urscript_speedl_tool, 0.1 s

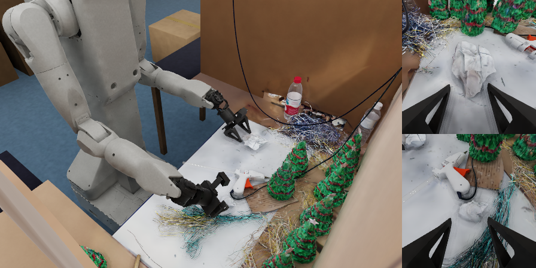R 70 890 574, 60 72 33, 48 0 -88, 71. L 198 911 930, 64 53 -55, -65 0 -76, 74. Base. Camera 930, 0 70 72, 100 0 0

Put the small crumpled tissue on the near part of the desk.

speedl(in_tool([-0.006, 0.023, 0.082, -0.02, 0.00, 0.02]), a=5) # right
rq_move(53) # right
speedl(in_tool([0.009, 0.022, -0.124, -0.01, 0.00, 0.02]), a=5) # left
rq_move(42) # left
set_base([0.000, 0.000, 0.00])
